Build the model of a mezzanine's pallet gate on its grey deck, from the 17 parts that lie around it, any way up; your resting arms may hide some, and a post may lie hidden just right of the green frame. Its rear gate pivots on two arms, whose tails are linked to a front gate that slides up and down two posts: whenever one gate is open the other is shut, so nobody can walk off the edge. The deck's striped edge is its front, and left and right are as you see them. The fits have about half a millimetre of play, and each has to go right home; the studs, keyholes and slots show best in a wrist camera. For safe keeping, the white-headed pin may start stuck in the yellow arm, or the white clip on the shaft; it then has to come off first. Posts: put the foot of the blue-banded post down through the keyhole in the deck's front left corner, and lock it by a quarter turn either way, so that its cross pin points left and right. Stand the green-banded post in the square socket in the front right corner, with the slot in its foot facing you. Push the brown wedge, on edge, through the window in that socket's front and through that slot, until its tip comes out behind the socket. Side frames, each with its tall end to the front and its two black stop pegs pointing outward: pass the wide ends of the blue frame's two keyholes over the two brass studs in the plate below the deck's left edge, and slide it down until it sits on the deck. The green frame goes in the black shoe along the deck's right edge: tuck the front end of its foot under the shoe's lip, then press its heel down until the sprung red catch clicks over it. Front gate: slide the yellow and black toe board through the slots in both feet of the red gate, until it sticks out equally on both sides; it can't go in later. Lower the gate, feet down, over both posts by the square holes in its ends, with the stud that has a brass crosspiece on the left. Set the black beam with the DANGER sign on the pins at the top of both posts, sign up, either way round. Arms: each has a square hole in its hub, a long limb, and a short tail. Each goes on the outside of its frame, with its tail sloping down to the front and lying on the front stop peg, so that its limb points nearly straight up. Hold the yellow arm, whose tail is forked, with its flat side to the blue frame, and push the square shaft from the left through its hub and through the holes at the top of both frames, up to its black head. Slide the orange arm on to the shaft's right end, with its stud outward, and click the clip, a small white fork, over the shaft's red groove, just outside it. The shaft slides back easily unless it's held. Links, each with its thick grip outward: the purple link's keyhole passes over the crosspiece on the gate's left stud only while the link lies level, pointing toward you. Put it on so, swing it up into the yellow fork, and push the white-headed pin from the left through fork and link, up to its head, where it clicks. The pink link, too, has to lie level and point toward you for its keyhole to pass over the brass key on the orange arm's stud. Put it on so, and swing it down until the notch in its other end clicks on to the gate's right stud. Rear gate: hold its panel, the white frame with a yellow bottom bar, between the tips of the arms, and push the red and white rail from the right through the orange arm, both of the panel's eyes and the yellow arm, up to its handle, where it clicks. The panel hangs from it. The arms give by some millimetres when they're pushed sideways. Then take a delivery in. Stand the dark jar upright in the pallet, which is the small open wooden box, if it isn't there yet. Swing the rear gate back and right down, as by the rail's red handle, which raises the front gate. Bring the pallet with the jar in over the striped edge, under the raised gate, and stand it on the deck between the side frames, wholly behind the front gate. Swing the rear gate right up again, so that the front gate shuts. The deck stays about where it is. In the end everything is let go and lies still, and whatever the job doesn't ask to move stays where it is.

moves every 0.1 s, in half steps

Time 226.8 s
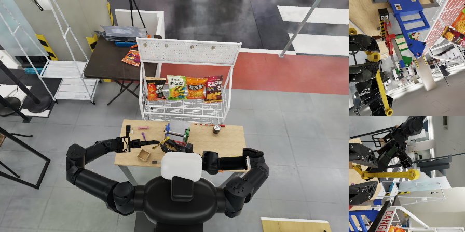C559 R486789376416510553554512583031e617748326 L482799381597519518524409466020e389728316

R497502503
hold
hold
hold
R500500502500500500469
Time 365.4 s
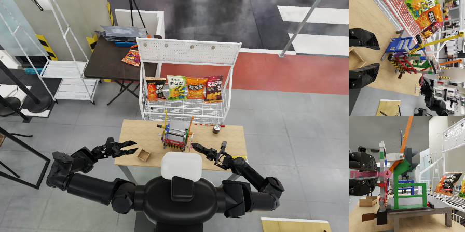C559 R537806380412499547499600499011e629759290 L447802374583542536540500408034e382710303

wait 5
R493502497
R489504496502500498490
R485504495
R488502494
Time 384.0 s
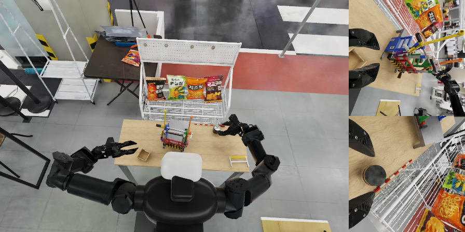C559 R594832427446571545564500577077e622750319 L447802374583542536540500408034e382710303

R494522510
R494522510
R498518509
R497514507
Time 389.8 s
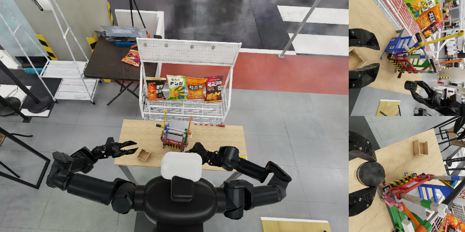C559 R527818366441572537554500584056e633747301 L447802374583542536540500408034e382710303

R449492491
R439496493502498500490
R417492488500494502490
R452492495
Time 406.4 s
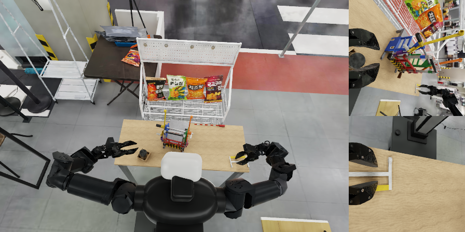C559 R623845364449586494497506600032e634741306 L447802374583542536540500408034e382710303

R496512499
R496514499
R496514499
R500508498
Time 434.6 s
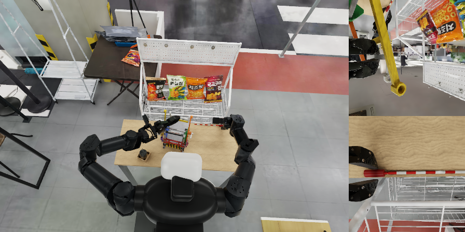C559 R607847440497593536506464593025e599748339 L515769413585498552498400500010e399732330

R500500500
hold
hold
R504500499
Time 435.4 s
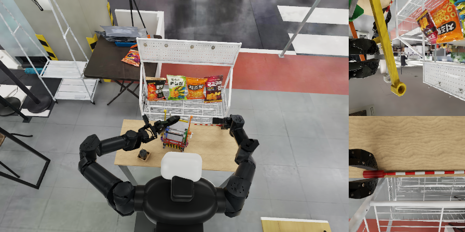C559 R607847440497593536506464593018e600748339 L515769413585498552498400500010e399732330

R503502497500500500483
R503500497500500500483
R503500497
R502502500
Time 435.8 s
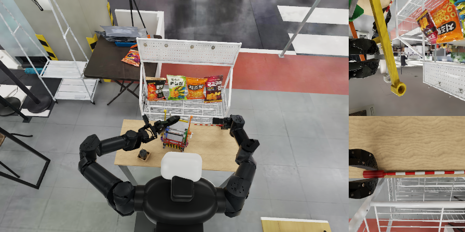C559 R607847439496593536506464593018e600748339 L515769413585498552498400500010e399732330

hold
hold
hold
hold
R501472487 L498498500
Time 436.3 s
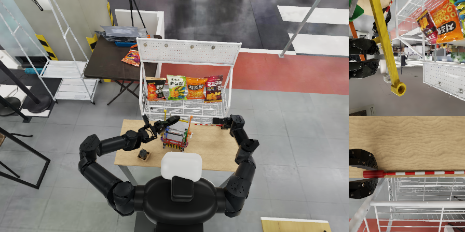C559 R607846439497593536506464593018e602747338 L515769413585498552498400500010e399732330

R501446475 L496496501500500502492
R494430475502500502490 L496496501
R483426477506498501490 L498494498
R482428473508498500490 L498494498
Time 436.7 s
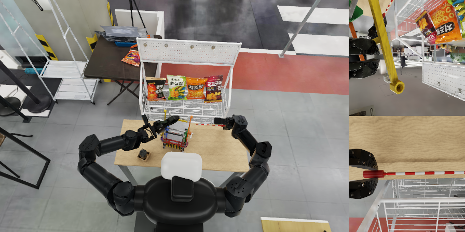C559 R608836433498593537507464593018e616742330 L514768413585499552499400500010e399731329

R487432470508498500490 L498494498500500502492
R487432468510500500490 L498492500
R489430468510500500490 L498492500
R487432468510500500490 L496492501500500502492e494506491
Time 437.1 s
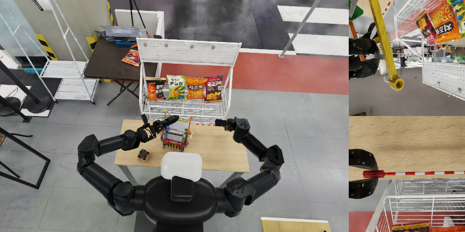C559 R607822425499591542507458590018e628736320 L513768413585500552500400500010e398731329

R490432467510500500490 L498494498e496510491
R489430468512500499490 L500496498
R491430469512502499490
R489430468512500499490
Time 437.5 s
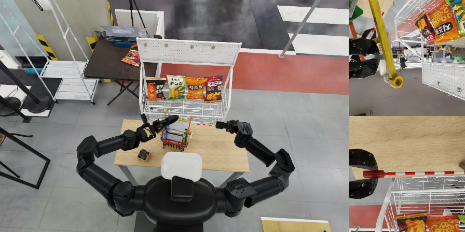C559 R605810418501587549508451587018e635731311 L513767413585501552501400500010e398732327

R490430467512500499490
R490432467512502499490
R490430467512502499490
R490430467512500499490
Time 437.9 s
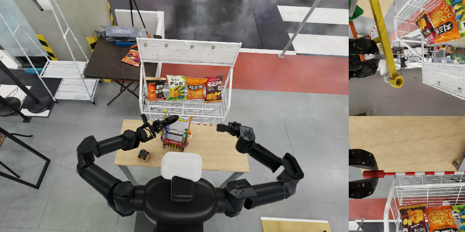C559 R604799411502584554509446584018e639727304 L513767413585501552501400500010e398732327

R493430469514502499490
R490430467514502499490
R488430466514502499490
R490430467516502498490 Le499512494
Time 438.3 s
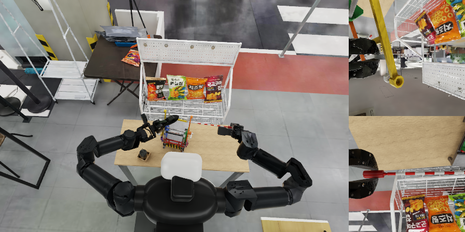C559 R603785403505578562511438577018e642721295 L513767413585501552501400500010e398732327

R490430467516502498490 Le499512494
R490430467518502496490
R491430469518502496490 L497502503
R489432468520502497490 L497500503
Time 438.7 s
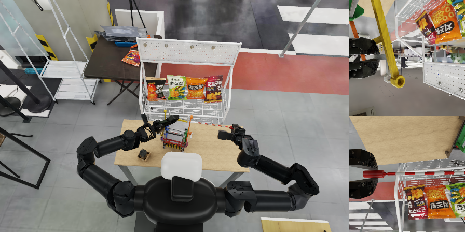C559 R602772396508570571511429569018e643717288 L514767413585500552500400500010e397733327

R491430469524504497490
R489438472522504497490
R490460484514500499490
R491464490520502497490
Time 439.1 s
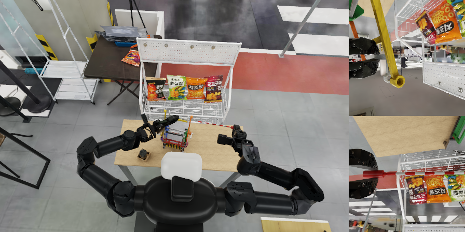C559 R601762391511560579511420559018e644715283 L514767413585500552500400500010e397733327

R493462489526506496490
R487470489521504495490
R480482501516500496490
R477492505510500500490
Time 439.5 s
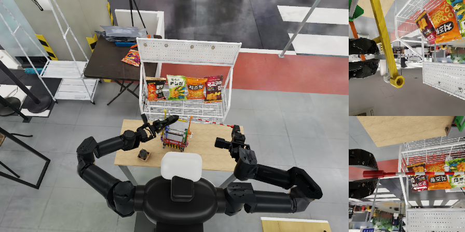C559 R598759389515549586511413548018e643716287 L513767413585501552501400500010e397734327

R481496506508500500490 Le499510494
R484486512510500498490 Le499512494
R488490509508502498490
R486490509508502498490
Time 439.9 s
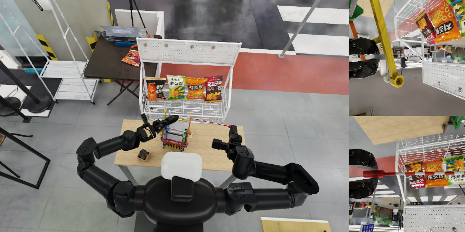C559 R595759390515544588510410543018e642716293 L513767413585500552500400500010e397735326

R488490509508504498490
R492492508506504499490
R498486509503504497490e490472539
R502486508e494478526
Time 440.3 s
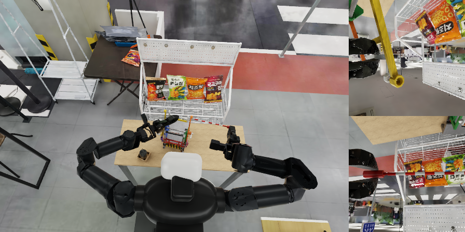C559 R593760390515543589511410542018e641714298 L513767413585500552501400500010e397735326

R505484511
R501492506
R500496502
R500494502
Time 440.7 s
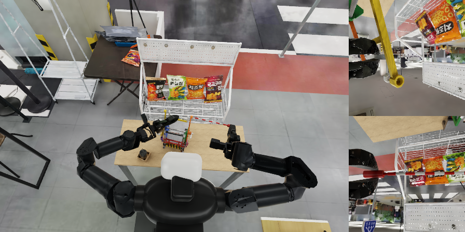C559 R594758391517542589510409541018e641713299 L513767413585501552501400500010e397735326

R500496502
R500496502
R500496502
R500496502
R500496502
R500496502
R500496502
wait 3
R495500503
R491502506 L498500500502502498492
R488502509502498500490
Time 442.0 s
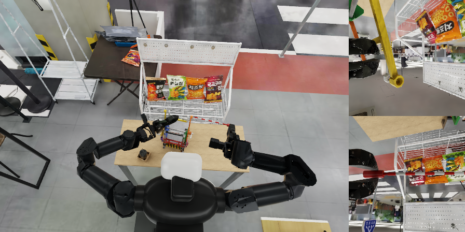C559 R593758392517541590510409540018e640712301 L513767413586500552500400500010e397735326

R491502506
R494504501 L504500499
R498504498
R500504498
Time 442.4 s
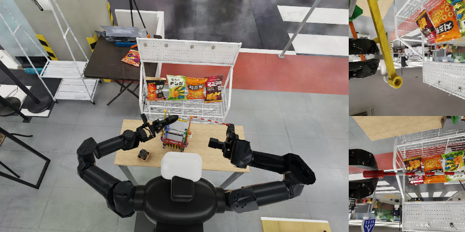C559 R592758393516541590510409540018e640712302 L513767413586499552500400499010e398735326

hold
hold
R498504498
R498504498
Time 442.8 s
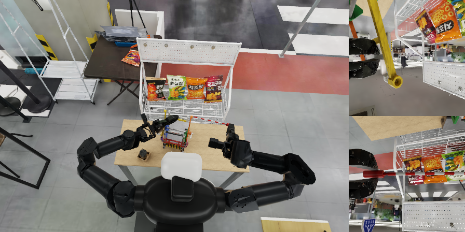C559 R592758393516541590510409540018e640712302 L513767413586499551500400499010e398735326

hold
hold
hold
R496504501
R496504501500498502490
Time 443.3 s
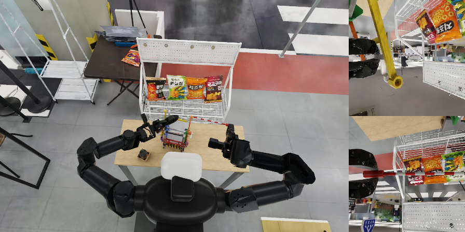C559 R591758393516541590510409540018e640712302 L513767413586499551500400499010e398735326

R496502501
R497504497
R496500501
R494500501
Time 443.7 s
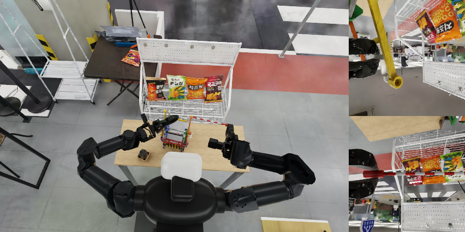C559 R591759392515541590510409540018e640712302 L513767413586499551500400499010e398735326

R494498501e495484513
R495498503e494482512
R493494506
R489496507
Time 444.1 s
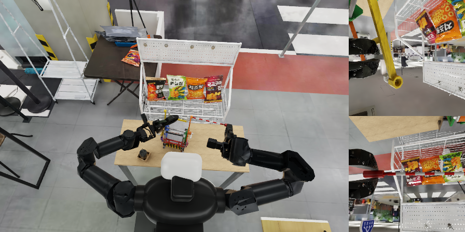C559 R589759393515541590510409540018e639710305 L513767413586499551500400499010e398735326

R489498507
R489498505
R486498503
R487498505e488476519
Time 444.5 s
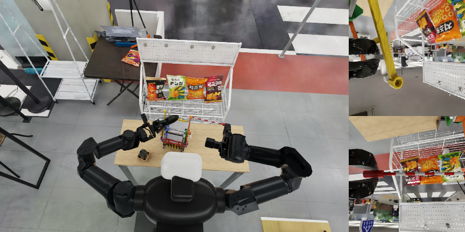C559 R586759393515541590510409540018e637709309 L513767413586499551500400499010e398735326

R487498507e488472519
R489498505
R491498504
R489498505
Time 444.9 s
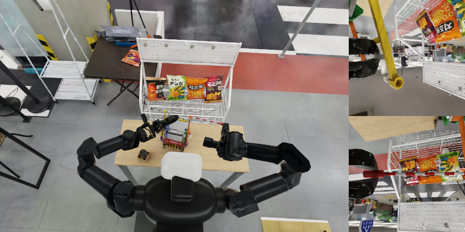C559 R584759394515541590510409540018e635705312 L513767413586499551500400499010e398735326

R487498505
R487498505e487472515
R489498505e487466513
R489496505
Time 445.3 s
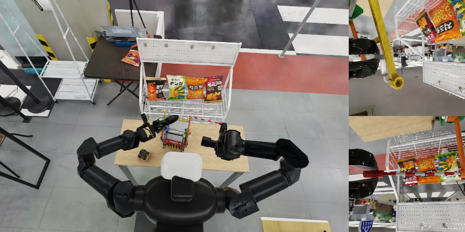C559 R582759395515541590510409540018e633701315 L513767413586499551499400499010e398735326

R489498505
R489498505
R486498503
R489498505e482468512
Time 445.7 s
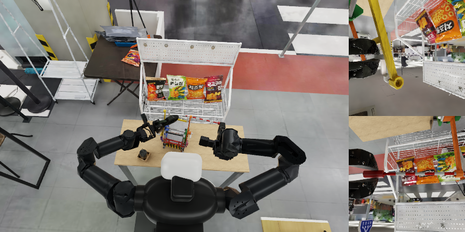C559 R579759396515541590511409540018e630699318 L513767413586499551499400499010e398735326

R489498505e482464512
R489496505
R489498505
R489498505
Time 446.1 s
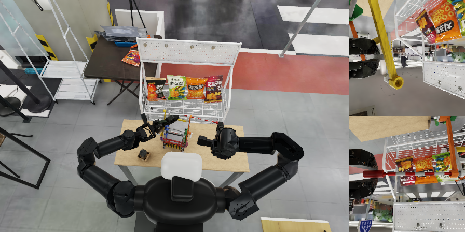C559 R576759396515541590510409540018e627694321 L513767413586499551499400499010e398735326

R487498505e480474513
R487498505e480470511
R491498504
R488498503
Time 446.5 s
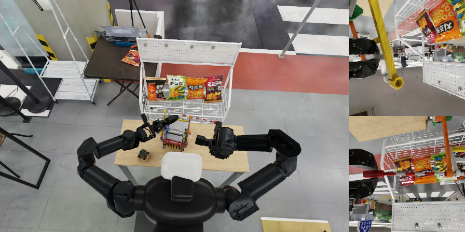C559 R574759397515541590510409540018e624690323 L513767413586499551499400499010e398735326

R488498503
R489498505
R487500505e478476511
R487500505e477474509
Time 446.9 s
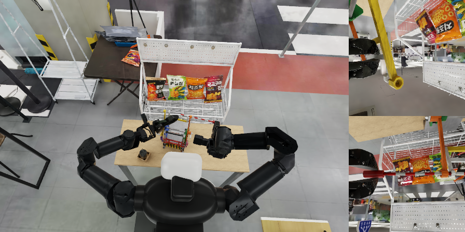C559 R571759398515541590511409540018e621688325 L513767413586499551499400499010e398735326

R491496504
R489498505
R488498503
R486498503
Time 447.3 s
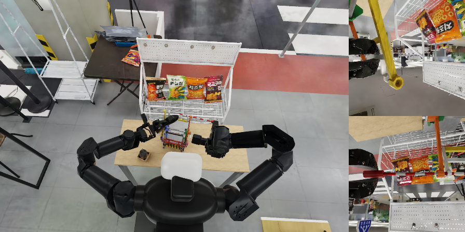C559 R569759398515541590510409540018e618685327 L513767413586499551500400499010e398735326

R485498506e474474510
R487498505e473472508
R491498504
R489498505
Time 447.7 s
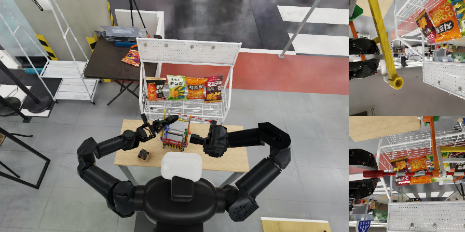C559 R566759399515541590510409540018e614681329 L513767413586499551500400499010e398735326

R489498505
R486498503e475478506
R484498504e471474507
R489498505
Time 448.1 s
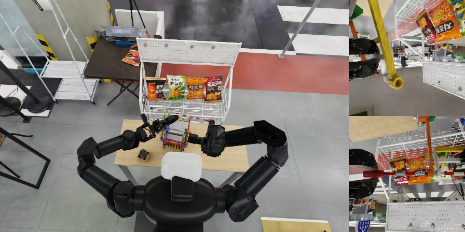C559 R563759400515541590510409540018e609678330 L513767413586499551499400499010e398735326

R489498505
R487498505
R487498505e472480504
R487498505e470476503
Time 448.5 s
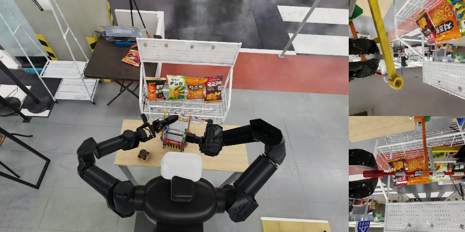C559 R561759400515541590511409540018e606676331 L513767413586499552500400499010e398735326

R489498505
R489498505
R488498503
R484498504e472482504
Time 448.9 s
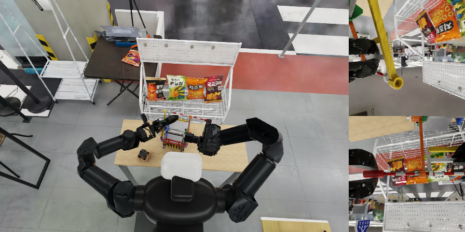C559 R559759401515541590510409540018e602673332 L513767413586499552500400499010e398735326

R485498506e469480501
R489498505
R489498505
R489498505
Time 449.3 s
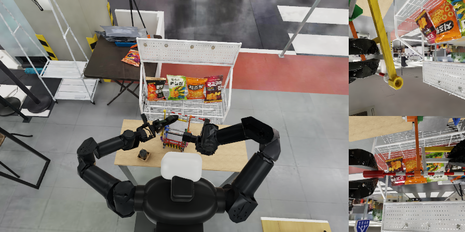C559 R556759402515541590510409540018e597671333 L513767413586499552500400499010e398735326

R485498506e474484502
R484498504e469482501
R488498503
R489498505
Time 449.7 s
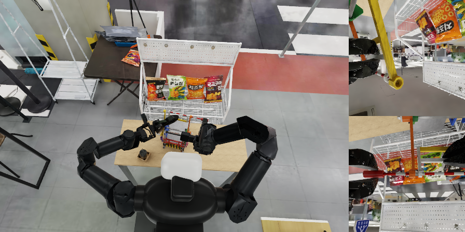C559 R554759402515541590510409540018e593669333 L513767413586499551500400499010e398735326

R487498505
R487498505
R485498506e476490501
R482498504e471488500
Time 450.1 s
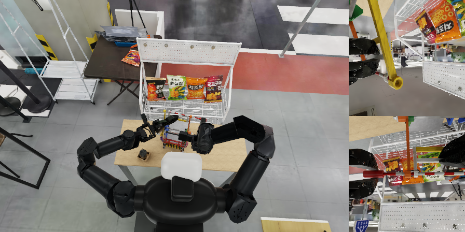C559 R551759403515541590510409540018e590668334 L513767413586499552500400499010e398735326

R488498503
R489498505
R487498505
R485498506
